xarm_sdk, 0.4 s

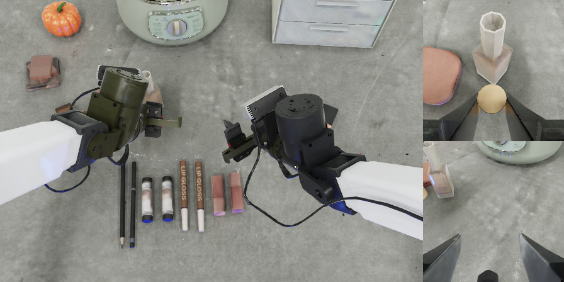R 405 -66 89, 71 47 -52, 55 -84 -2, 56. L 433 113 58, 65 -10 -75, -14 -99 1, 24. Camera 21 -10 703, 48 0 -88, -1 -100 0
right.set_servo_cartesian([404.5, -66.1, 88.6, -178.1, -58.6, 31.5])
right.set_gripper_position(534)
left.set_servo_cartesian([432.7, 112.5, 57.8, 178.9, -41.0, -7.2])
left.set_gripper_position(228)

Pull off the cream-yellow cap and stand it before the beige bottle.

right.set_servo_cartesian([401.4, -71.5, 94.9, -178.5, -59.2, 32.8])
right.set_gripper_position(545)
left.set_servo_cartesian([434.5, 110.5, 40.7, 178.8, -40.9, -7.9])
left.set_gripper_position(0)
